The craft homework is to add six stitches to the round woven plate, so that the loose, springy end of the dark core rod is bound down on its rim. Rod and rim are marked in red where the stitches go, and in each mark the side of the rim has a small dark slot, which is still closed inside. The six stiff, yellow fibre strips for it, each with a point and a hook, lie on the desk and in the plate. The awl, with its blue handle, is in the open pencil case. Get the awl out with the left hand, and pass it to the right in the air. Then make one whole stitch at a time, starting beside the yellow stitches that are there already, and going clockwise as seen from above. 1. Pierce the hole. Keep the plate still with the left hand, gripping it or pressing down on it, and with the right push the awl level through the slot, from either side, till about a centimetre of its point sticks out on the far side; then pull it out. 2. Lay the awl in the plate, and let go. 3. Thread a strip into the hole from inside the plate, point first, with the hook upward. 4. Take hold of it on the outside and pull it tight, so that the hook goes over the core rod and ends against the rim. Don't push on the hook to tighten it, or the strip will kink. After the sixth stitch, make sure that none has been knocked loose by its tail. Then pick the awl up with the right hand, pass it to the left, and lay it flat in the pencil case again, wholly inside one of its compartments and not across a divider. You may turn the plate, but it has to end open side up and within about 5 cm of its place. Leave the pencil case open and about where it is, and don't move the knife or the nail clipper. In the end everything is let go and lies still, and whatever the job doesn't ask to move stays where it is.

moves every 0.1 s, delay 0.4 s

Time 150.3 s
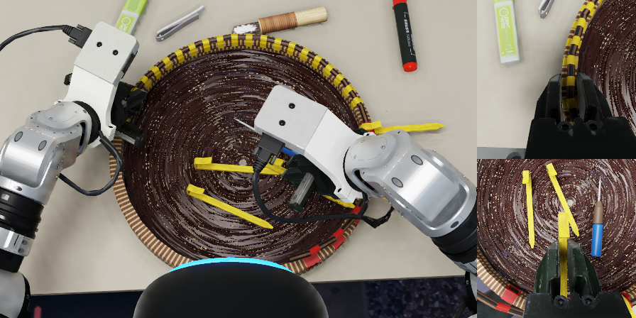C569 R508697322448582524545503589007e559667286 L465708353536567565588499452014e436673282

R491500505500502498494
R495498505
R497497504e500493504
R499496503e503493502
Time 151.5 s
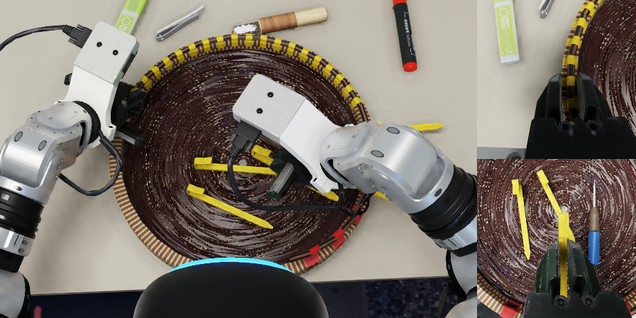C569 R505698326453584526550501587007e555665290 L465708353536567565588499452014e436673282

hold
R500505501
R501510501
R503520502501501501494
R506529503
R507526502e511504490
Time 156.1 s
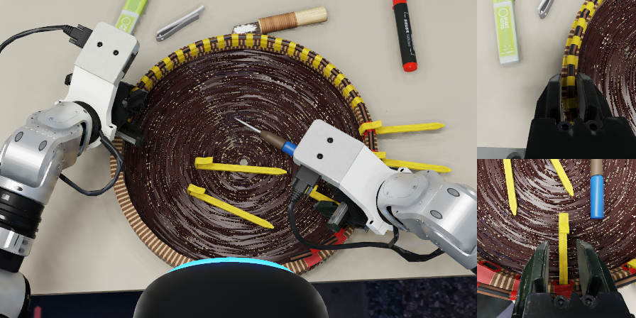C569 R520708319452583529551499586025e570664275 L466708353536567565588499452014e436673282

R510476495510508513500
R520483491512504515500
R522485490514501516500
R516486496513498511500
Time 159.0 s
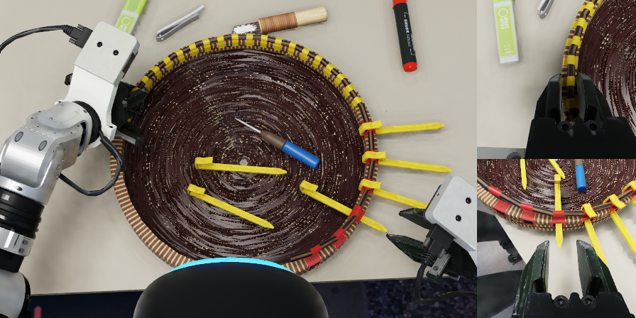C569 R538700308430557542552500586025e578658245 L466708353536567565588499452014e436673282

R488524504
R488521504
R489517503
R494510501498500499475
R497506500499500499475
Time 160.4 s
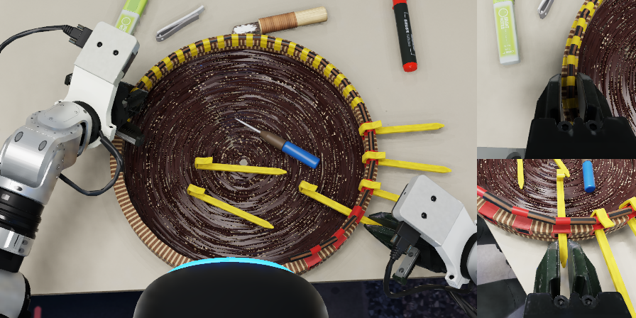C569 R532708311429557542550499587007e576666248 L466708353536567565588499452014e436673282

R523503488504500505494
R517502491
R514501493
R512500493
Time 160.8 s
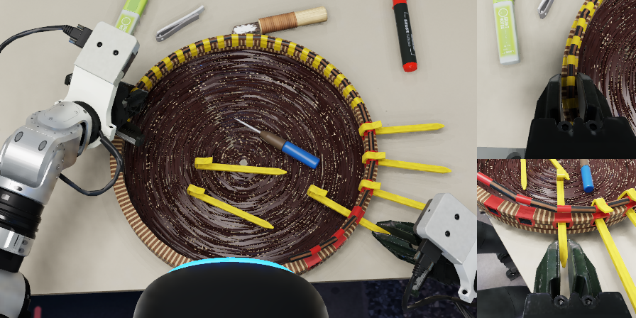C569 R536708309423545545551500586007e575669244 L466708353536567565588499452014e436673282

R512500493
R509500496
R508499497
R508499496
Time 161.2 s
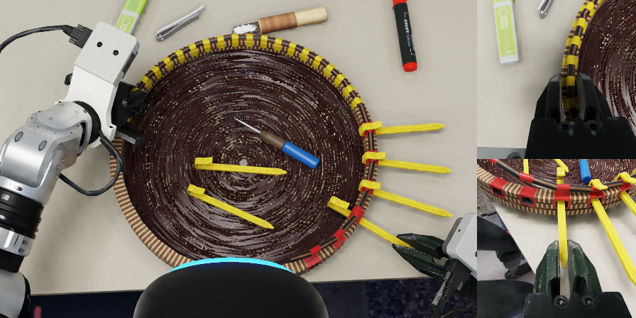C569 R541709306422542546550499587007e574669242 L466708353536567565588499452014e436673282

R509499496
R507499497
R507500497
R507500497
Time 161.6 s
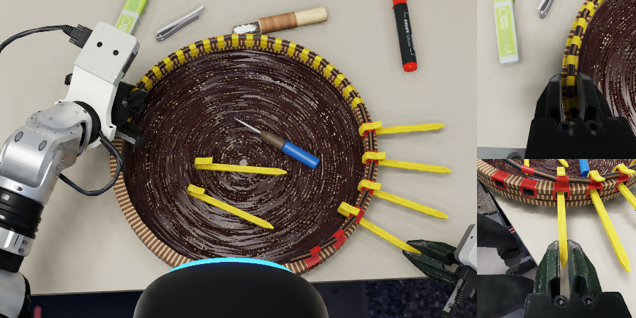C569 R544709304422542546550499586007e574669241 L466708353536567565588499452014e436673282

R506500498
R504499499
R503499499
R503499499
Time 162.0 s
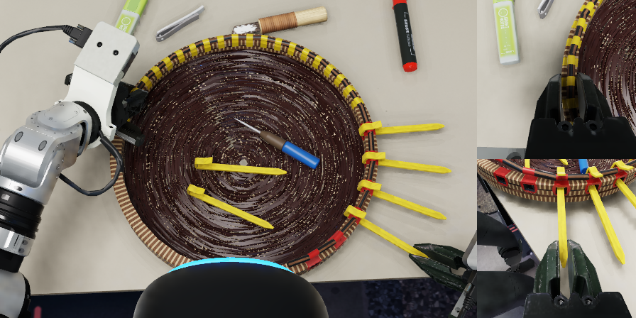C569 R545709303422542546550499587007e574668240 L466708353536567565588499452014e436673282

R503499500
R503499500
R503499500
R502500500
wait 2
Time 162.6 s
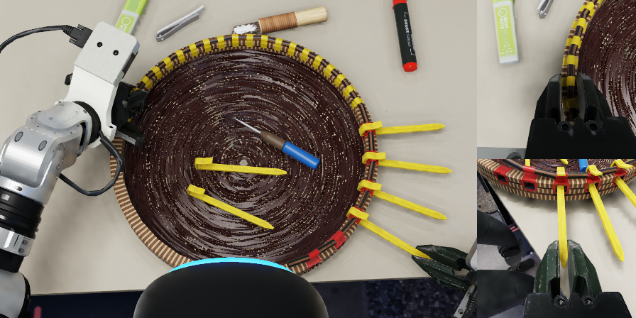C569 R546709303422542546550499587007e574668240 L466708353536567565588499452014e436673282

R501500500500500500520
R501500500500500500520
R500501500499500500515
R497499500
R497500500
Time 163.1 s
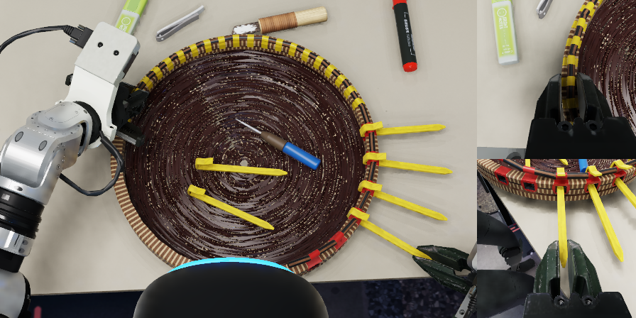C569 R546709303422542546550499587009e574668240 L466708353537567565588499452014e436673282

R497499500
hold
R497492502501499501500
R495484504501498501500
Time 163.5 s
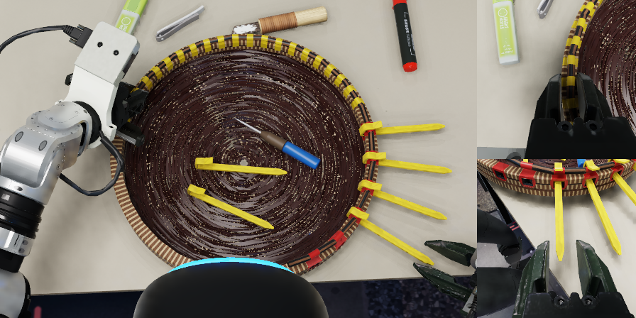C569 R547709302422543546551500586025e574668240 L466708353536567565588499452014e436673282

R488476512502494502500
R482472518502491503500
R482475519502490504500
R479483519499490502500 L499500498500498500490
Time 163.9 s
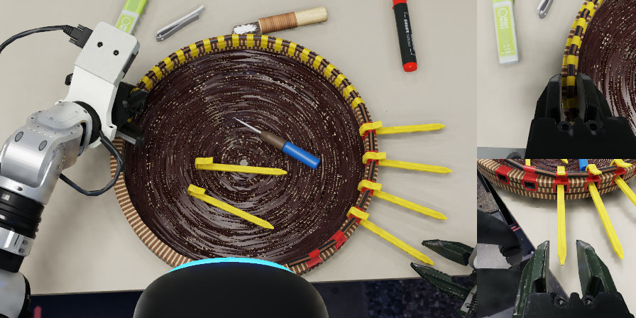C569 R546708302421542545550500587025e575667241 L466708353536567565588499452014e436673282

R476488522499491500500 L498500496500497500490
R477492522498492498500 L498500495500496500490
R476498522497494496500 L498500493499495500490
R475503525496495494500 L497500490499493499490
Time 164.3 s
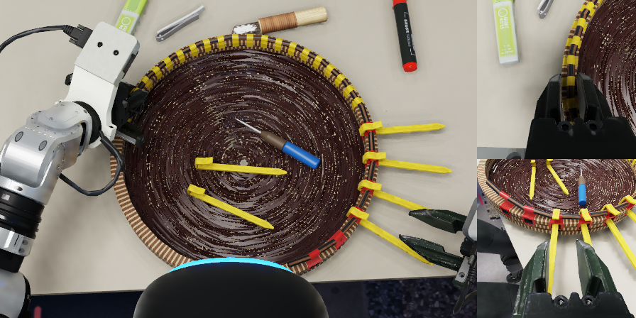C569 R540699309416538538541498591025e576666246 L466708353536567565588499452014e436673282

R475506526496496493500 L497500489499493499490
R476511527495498490500 L498499488499493499490
R476515527494500488500 L500500487499493499490
R478516526494501487500 L500500487499493499490
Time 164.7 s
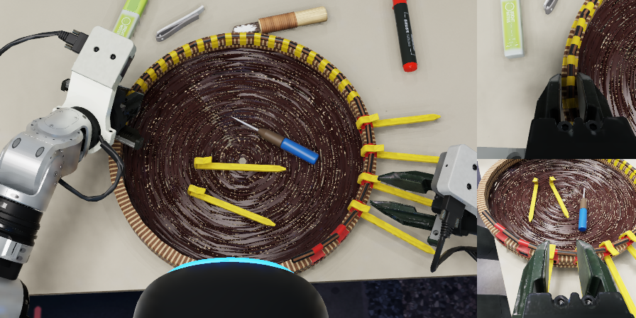C569 R531695318413539529531498595025e575667257 L464708352532567567590500457015e435675280

R481517524495502487500 L501500489499494499490
R484516522496503488500 L503499491499496498490
R487514520497503490500 L504499493
R490511517497502491500 L504500494500499498490
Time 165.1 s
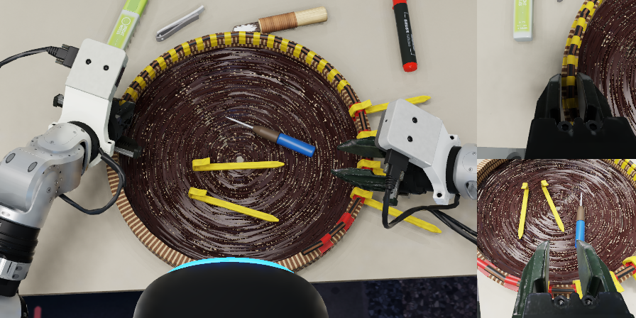C569 R521697327416549523526499596025e571669270 L461708349524567570594501467015e435677277

R492508515498502493500 L505500495500499498490
R495504511499501495500 L505499496
R496503510500501496500 L506500497
R496501510501501496500 L506500497
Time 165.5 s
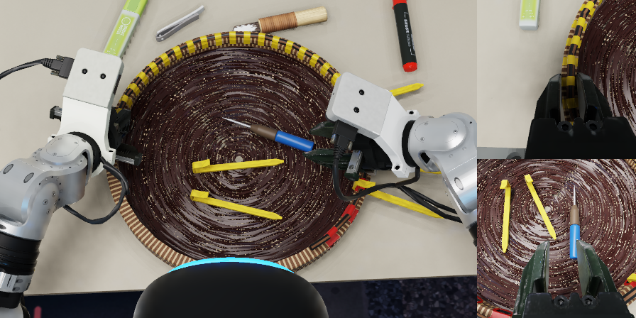C569 R514702333423560522528501596025e565669279 L460708346519567571596501473015e435680275

R494500510501501496500 L506500498
R494499510501501496500 L506500498
R494499510501500497500 L506500498
R495500510501500497500 L506500498
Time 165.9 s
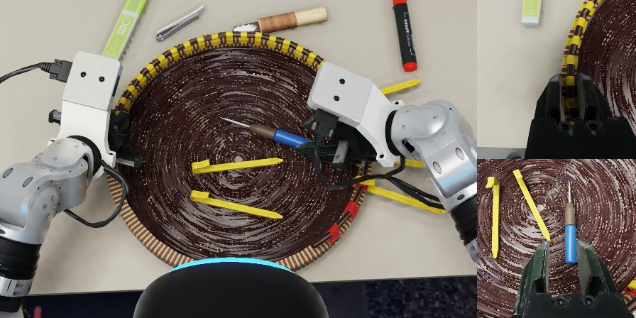C569 R512704336426565520529503596025e562669283 L460708346518567572597501475014e435680274

R497498508 L505500499
R498497506 L505500499
R498496505 L504500499
R498495505 L504500499
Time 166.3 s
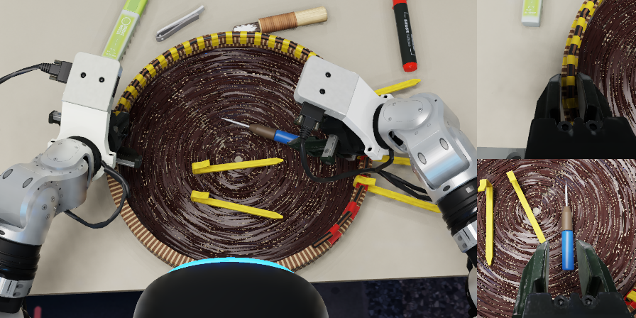C569 R511706338429567520530503595025e559669285 L460708345517567572597501475014e435680274

R498494504 L503499500
R498494505
R498496503
R499497502
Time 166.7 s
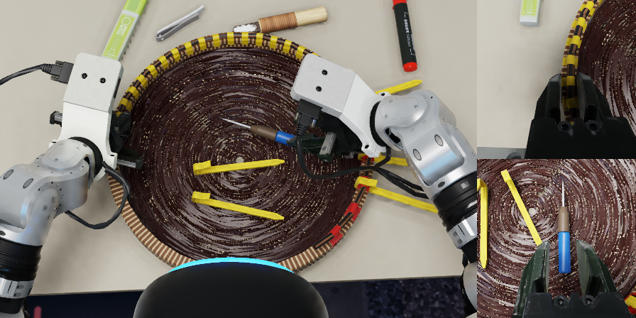C569 R511706339430568520530503595025e558668286 L460708345518567572597501475014e435680274

hold
hold
hold
hold
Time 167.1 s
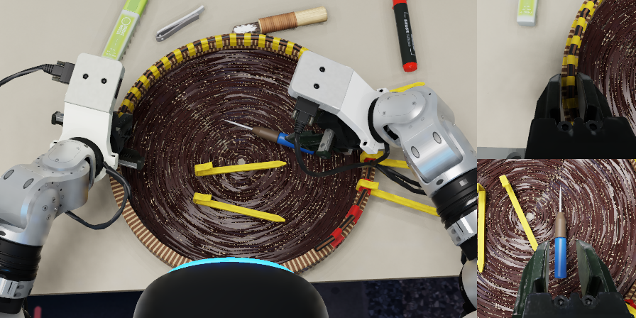C569 R510705339430568521530502595025e558668286 L461708345519567572597500474014e435681274

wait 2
R498505501
R496511501
R492521502500501500500
R490528502
R489527502
R491522503
R494516502
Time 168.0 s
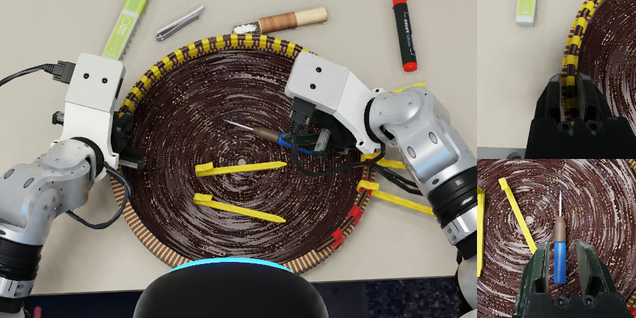C569 R509707340429568521530501596025e557669287 L461708345519567571597500474014e435680274

R495511502
R498507501500501499475
R498504500500501499475
R499502499500500499487
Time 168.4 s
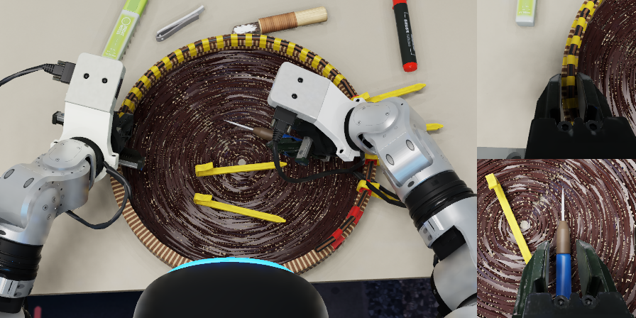C569 R504714341430568521530502595025e552672287 L461708345519567571597500474014e435680274

R499502498500499499488
R499502498500499500488
R499502498
R503494495
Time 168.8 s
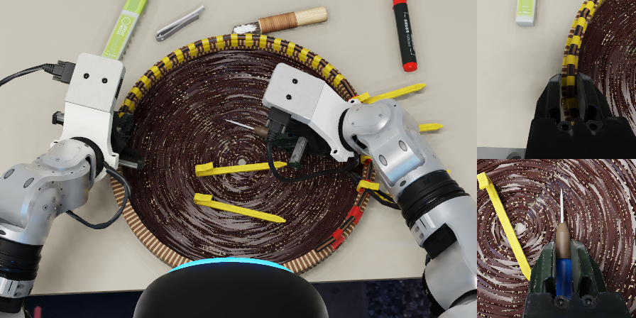C569 R504716342430568523532501595013e551672288 L461708345519567571597500474014e435680274

R508487491499501499490
R517472481499503500490
R523460474499504501490
R528452469500505502490
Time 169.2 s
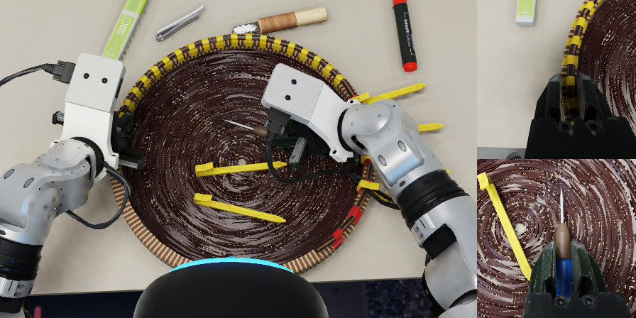C569 R504715342430568523531500595013e552672287 L461708345519567571597500474014e435680274

R527449467500504503490
R526459468501504504490
R524469471502504505490
R522477474503504506490
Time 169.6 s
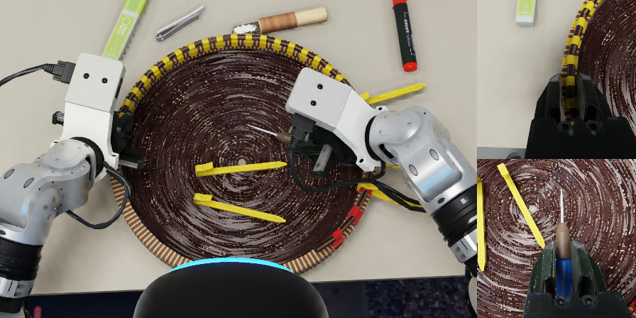C569 R512707335433570525535500594013e562669282 L461708345519567571597500474014e435680274

R525482476505504507490
R526487477506504508490
R527489477507504508490
R517487488507502506490
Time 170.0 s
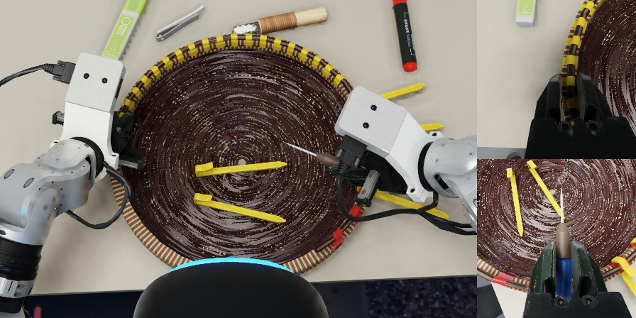C569 R522696324433569528540502592013e573663270 L461708345519567571597500474014e435680274

R517494489506502502490e501500474
R520505486503503499490e499502474
R526515481500504497490
R520508488502502497490
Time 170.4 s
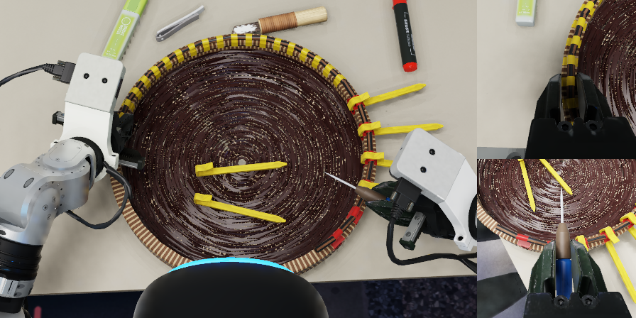C569 R532695314430563534546503589013e578660255 L461708345519567571597500474014e435680274

R516508492501502497490
R514512492500502496490
R513514491498502496490
R512513491498502497490
